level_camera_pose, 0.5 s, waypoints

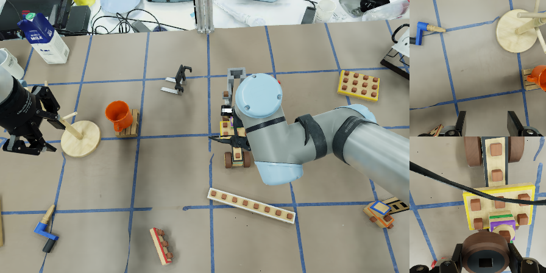R 82 662 366, 3 93 38, -100 0 8, 51. L -346 493 233, 0 100 0, 15 0 99, 49. Camera 802, -5 91 42, 100 5 0
R521666341503593538400500508051 L413623308500600500515500599049

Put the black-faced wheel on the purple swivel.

R517666342502593537400500504011 L413623308499600500514500599049
